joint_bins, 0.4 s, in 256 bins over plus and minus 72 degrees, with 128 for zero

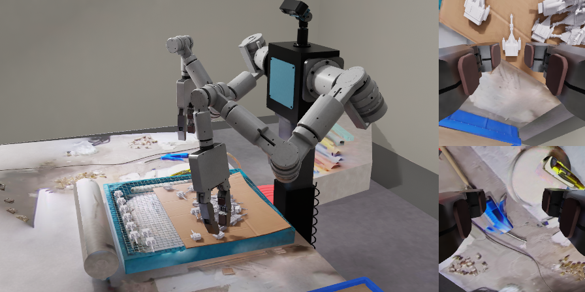R joints 154 -108 -63 -99 121 -142 -11, 364 -435 163, 2 0 -100, 65 76 2, 101. L joints -140 -78 140 -95 -50 126 -3, 487 371 100, -9 14 -99, -84 -54 0, 51. Camera 983 1742 928, -32 -88 -34, -94 34 0

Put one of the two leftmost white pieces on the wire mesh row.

128 128 128 128 128 128 128 255 131 128 130 129 131 124 129 127
